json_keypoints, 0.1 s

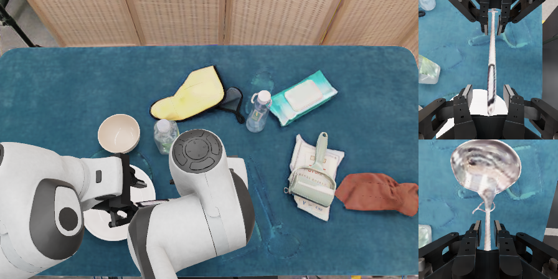R 363 -15 146, -1 1 -100, -100 -8 1, 19. L 359 118 183, 4 -43 -90, -99 -11 0, 45. Camera 226 -34 874, 36 0 -93, -2 -100 0
{"right": {"points": [363.8, -16.3, 266.2, 382.0, -13.4, 146.1, 343.6, -16.3, 146.4]}, "left": {"points": [353.7, 169.7, 291.4, 326.5, 114.9, 183.1, 391.2, 121.8, 183.0]}}

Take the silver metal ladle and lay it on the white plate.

{"right": {"points": [363.9, -17.8, 268.3, 373.8, -16.9, 148.3, 353.9, -18.5, 148.3]}, "left": {"points": [353.9, 169.6, 291.4, 326.6, 114.9, 183.1, 391.3, 121.8, 182.9]}}
